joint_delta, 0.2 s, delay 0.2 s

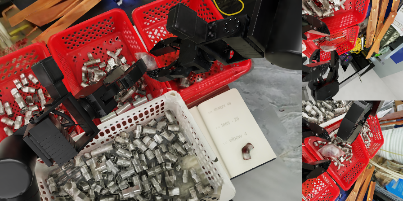R joints -85 -52 88 -114 -70 41 12, 472 -22 192, 26 65 -71, 95 -32 6, 23. L joints -2 12 1 -128 88 60 31, 459 28 221, 67 -65 -35, -26 -65 71, 40. Camera 164 31 806, 33 -5 -94, -16 -99 0

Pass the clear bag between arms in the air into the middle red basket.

R500500500500500500500477 L477534440530484438485499
